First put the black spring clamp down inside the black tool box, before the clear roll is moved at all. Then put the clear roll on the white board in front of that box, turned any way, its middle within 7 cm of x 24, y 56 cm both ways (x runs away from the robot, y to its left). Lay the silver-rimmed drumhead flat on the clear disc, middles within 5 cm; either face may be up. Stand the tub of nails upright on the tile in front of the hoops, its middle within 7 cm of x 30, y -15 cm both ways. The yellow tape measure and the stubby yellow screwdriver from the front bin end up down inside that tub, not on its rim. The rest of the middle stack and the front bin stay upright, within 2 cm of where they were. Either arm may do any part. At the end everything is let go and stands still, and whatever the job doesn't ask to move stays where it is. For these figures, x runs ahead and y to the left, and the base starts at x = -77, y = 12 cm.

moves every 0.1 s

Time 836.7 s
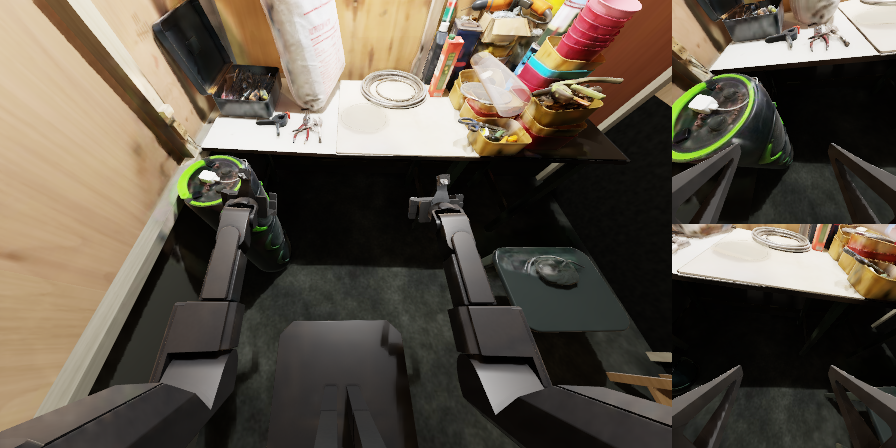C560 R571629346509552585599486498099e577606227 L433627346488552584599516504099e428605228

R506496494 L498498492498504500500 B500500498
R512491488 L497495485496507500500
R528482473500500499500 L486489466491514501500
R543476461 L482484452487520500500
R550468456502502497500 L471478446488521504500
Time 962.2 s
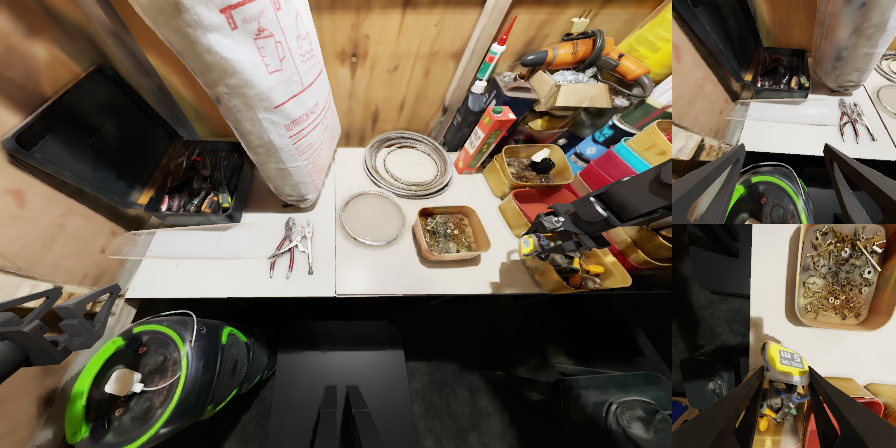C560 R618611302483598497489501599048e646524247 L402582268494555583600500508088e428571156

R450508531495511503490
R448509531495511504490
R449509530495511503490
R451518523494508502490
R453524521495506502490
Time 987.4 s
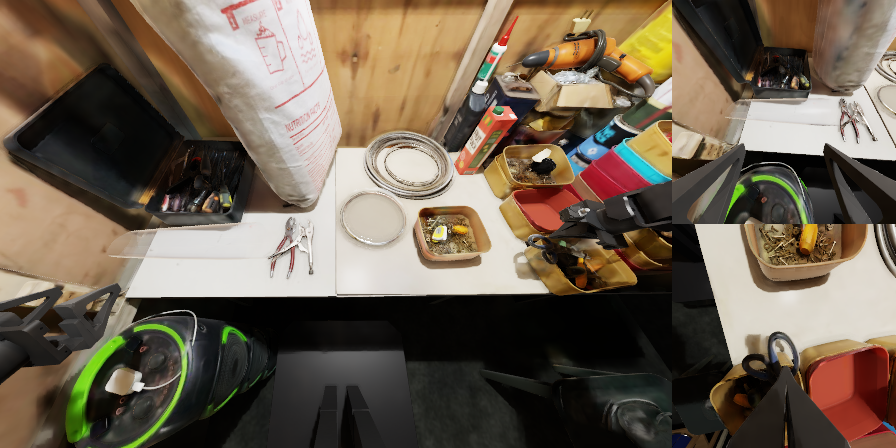C560 R639614308480597512510490599000e647529241 L402582268494555583600500508088e428571156

R500499503
R500498502
hold
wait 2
R496505499
R493509498
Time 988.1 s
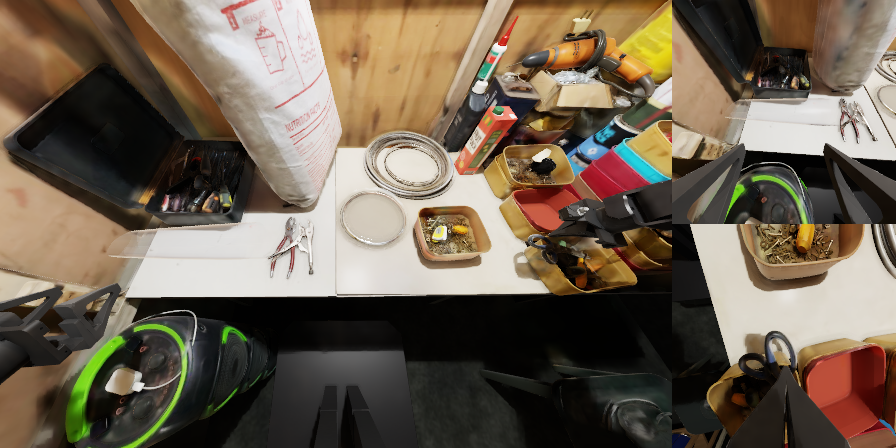C560 R639614310481597514511488599000e647530241 L402582268494555583600500508088e428571156

R490515496
R490520494
R491521493
R493519493
R493513491
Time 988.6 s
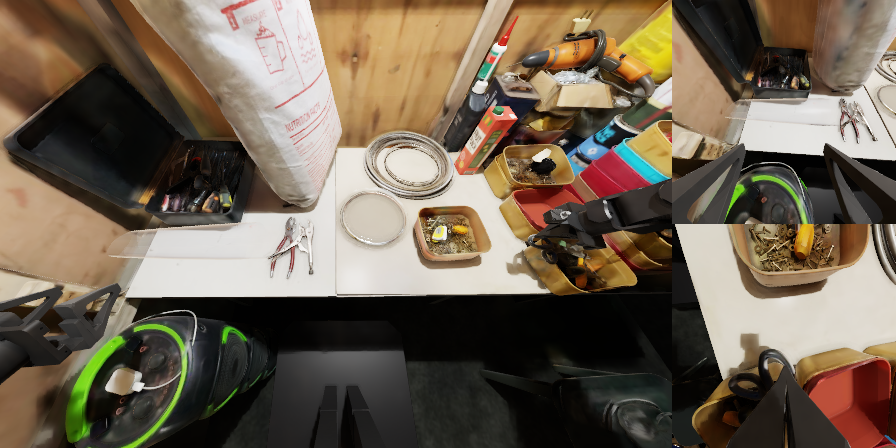C560 R636620311480597516511486598000e646533242 L402582268494555583600500508088e428571156

R493509489497500500500
R491505489
R489503491
R489502490
R490500492
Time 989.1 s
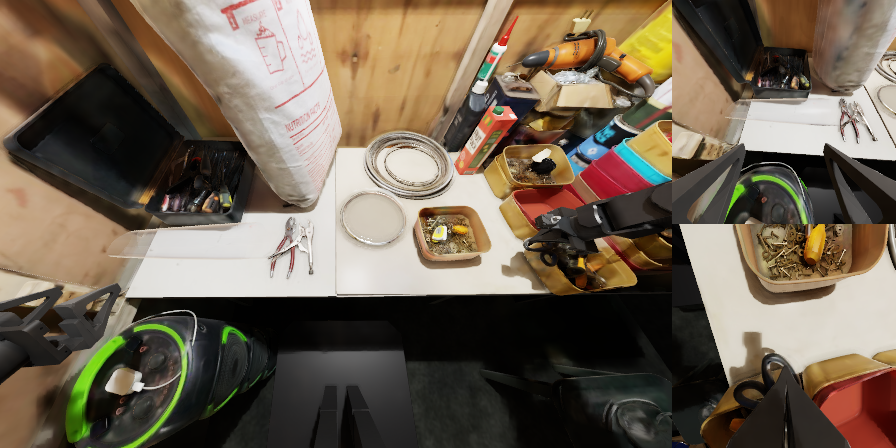C560 R632621308480597514511488599000e646534242 L402582268494555583600500508088e428571156

R496499494
R502498495
R506492496
R508485497
R510473495
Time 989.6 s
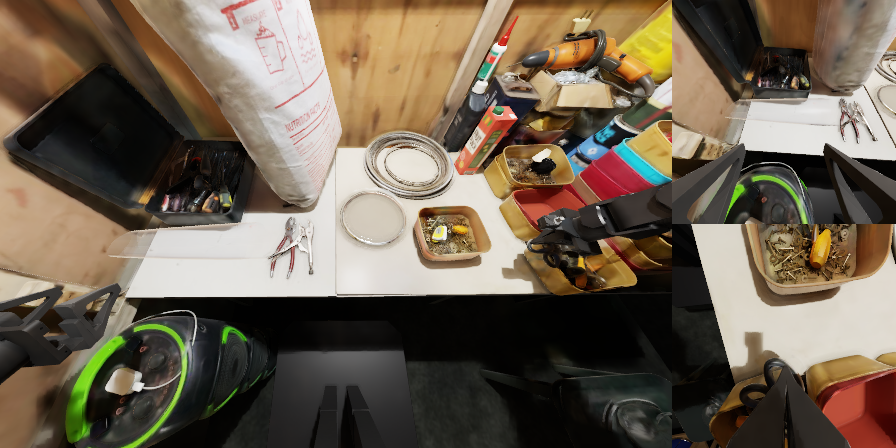C560 R632619306479597511511491599000e647532240 L402582268494555583600500508088e428571156

R509462495
R509458494
R507458493
R504474495
R502488499
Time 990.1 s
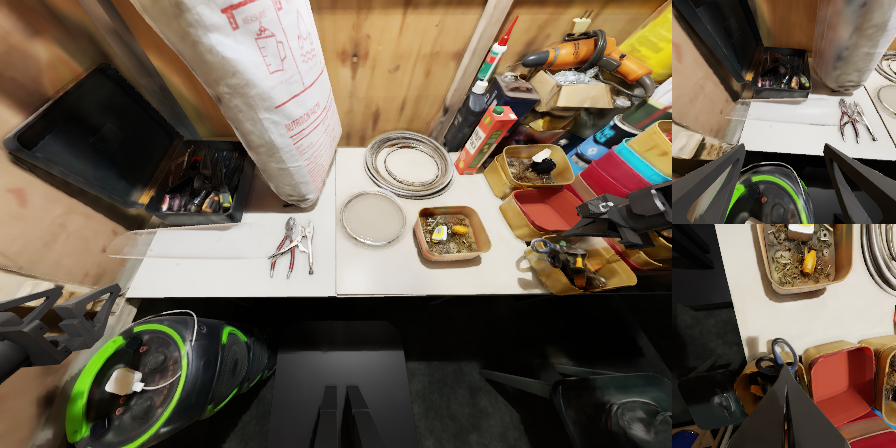C560 R635604304479597512511490599000e649522235 L402582268494555583600500508088e428571156

R500497499
R499498499
R499498499
hold
hold
hold
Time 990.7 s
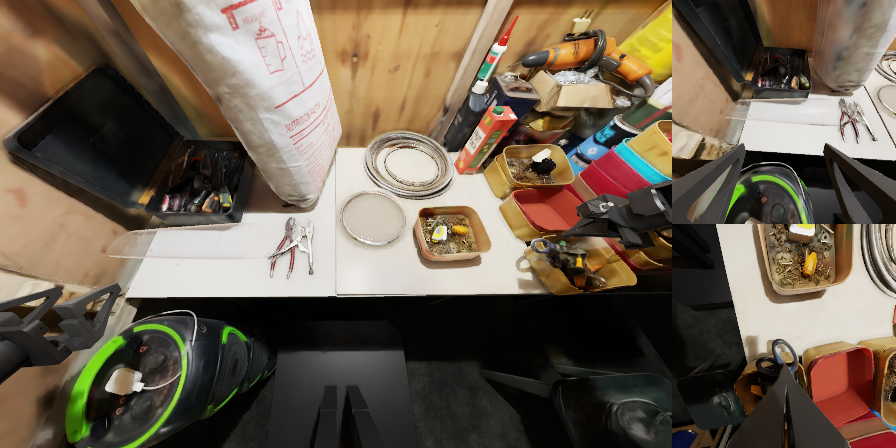C560 R634603304479597512510490599000e649521235 L402582268494555583600500508088e428571156

hold
hold
hold
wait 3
R498498495500500500510
R496496490500500500510
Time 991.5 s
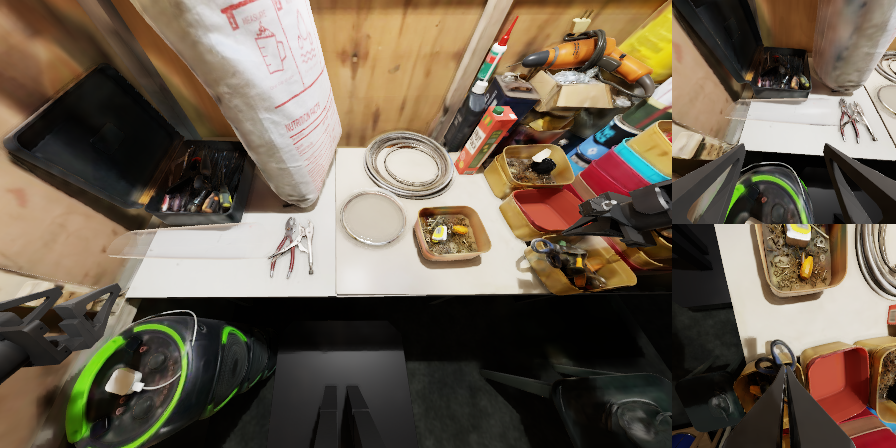C560 R634602304479597514511488599005e649518234 L402582268494555583600500508088e428571156

R493493476499499499533
R489492466498499499527
R487490458497498498540
R485492457497498499528
R487496465496498500524
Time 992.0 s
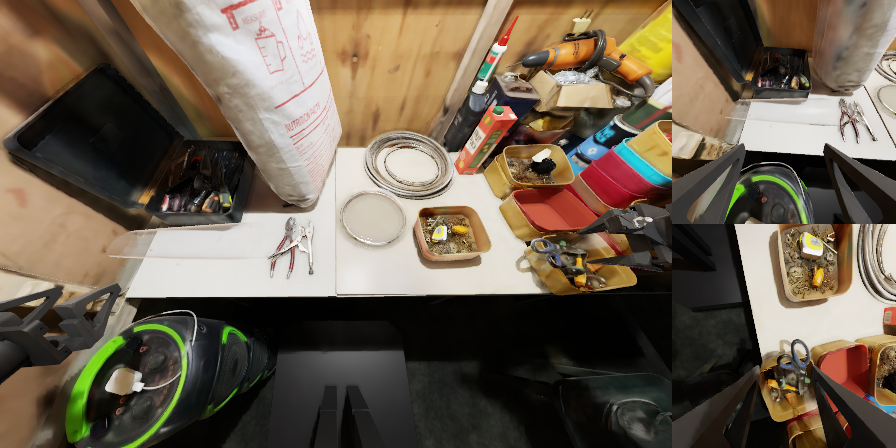C560 R630594291481597516511486598062e648501227 L402582268494555583600500508088e428571156

R489500474496498501511
R493503487498499501505
R496505489497499500500
R499504494
R499504495
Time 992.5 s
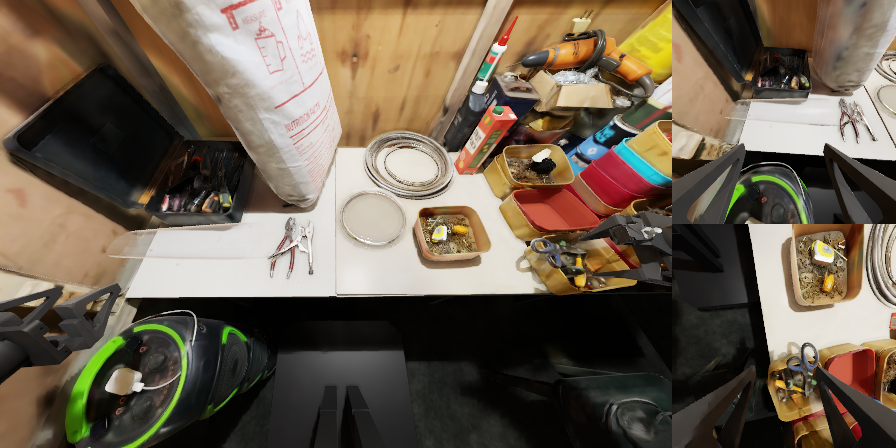C560 R627594287480597515509487599069e647496226 L402582268494555583600500508088e428571156

R500504496
R500504496
R500504496
R500503497
hold
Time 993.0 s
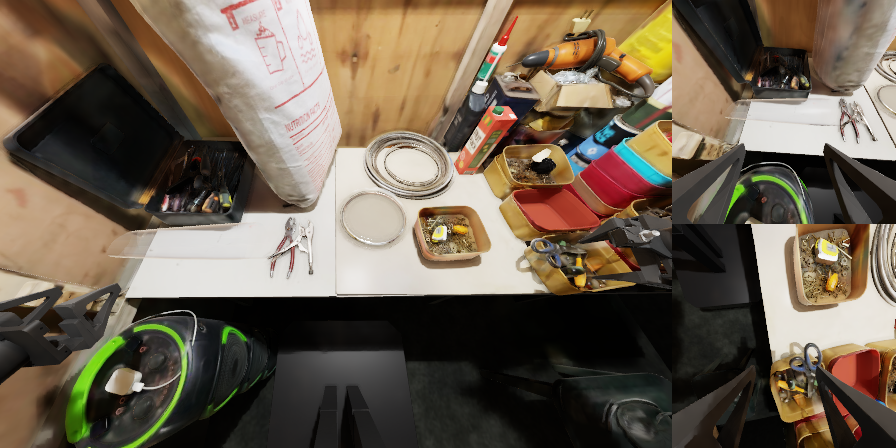C560 R627595286480597513510488599069e647496227 L402582268494555583600500508088e428571156

hold
hold
hold
hold
hold
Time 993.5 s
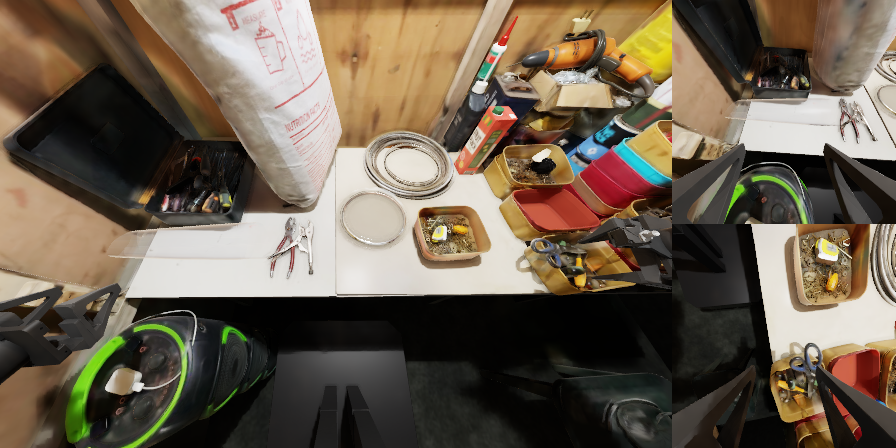C560 R627595286480597513510488599069e647496227 L402582268494555583600500508088e428571156

hold
hold
hold
hold
hold
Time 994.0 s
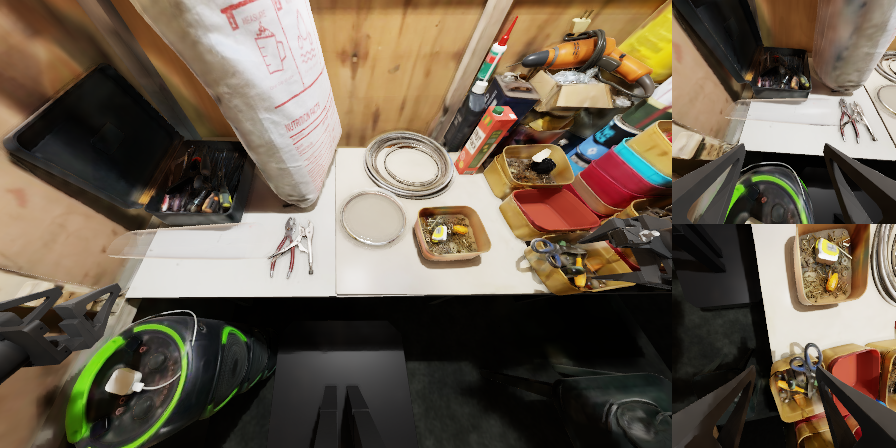C560 R627595286480597513510488599069e647496227 L402582268494555583600500508088e428571156

hold
hold
hold
hold
hold
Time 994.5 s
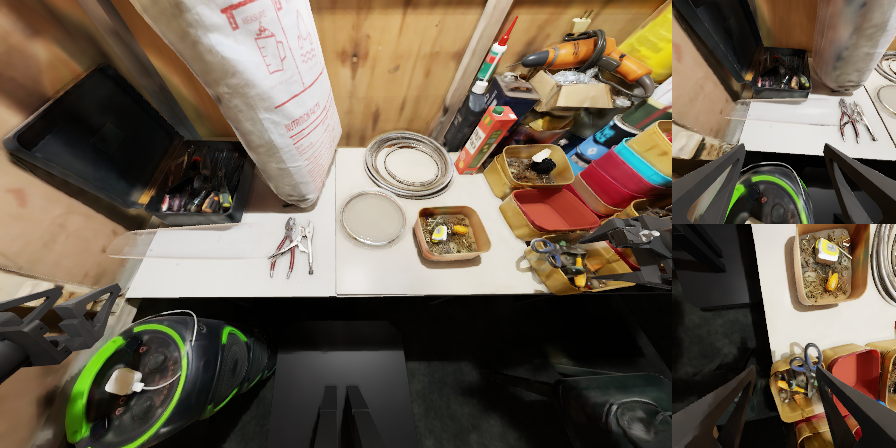C560 R627595286480597513510488599069e647496227 L402582268494555583600500508088e428571156

done
